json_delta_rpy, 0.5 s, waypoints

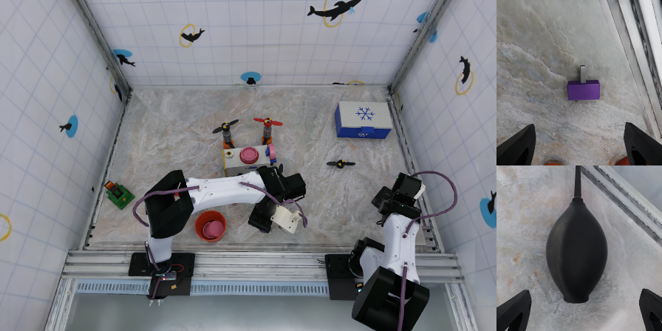R 180 -437 68, 40 -44 -80, -69 -72 5, 77. L 129 -17 74, -1 1 -100, -90 43 1, 63. Camera -172 14 950, 49 2 -87, 1 -100 -2

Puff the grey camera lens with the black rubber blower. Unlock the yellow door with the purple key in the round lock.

{"right": {"position": {"x": 11.2, "y": -5.6, "z": 20.8}, "rotation": {"roll": -0.9, "pitch": -5.6, "yaw": -1.1}, "grip": 0.84}, "left": {"position": {"x": 1.3, "y": -1.3, "z": 2.4}, "rotation": {"roll": -0.2, "pitch": -0.3, "yaw": 0.4}, "grip": 0.68}}
